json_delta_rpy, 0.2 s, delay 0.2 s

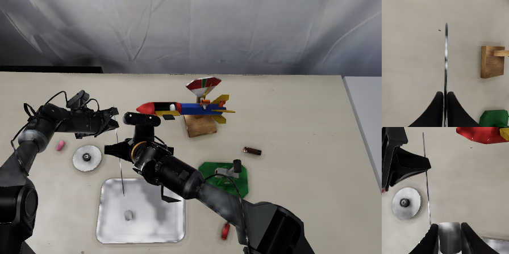R 324 106 222, 52 29 -80, 10 -95 -28, 19. L 435 190 138, 37 -54 -76, 16 -77 62, 1. Camera -4 -3 926, 48 -5 -88, -2 -100 4

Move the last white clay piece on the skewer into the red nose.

{"right": {"position": {"x": 25.0, "y": -9.9, "z": 8.6}, "rotation": {"roll": 0.4, "pitch": -0.3, "yaw": 0.9}, "grip": 0.16}, "left": {"grip": 0.00}}
